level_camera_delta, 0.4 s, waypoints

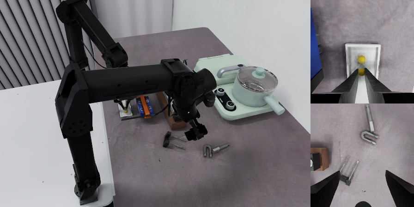R 111 548 422, 25 97 6, 27 -1 -96, 73. L -138 669 641, 3 100 -6, -96 1 -26, 10. Camera 687, -1 71 70, 100 1 0

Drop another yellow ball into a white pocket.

R500500500500500500499 L500492500500500501493
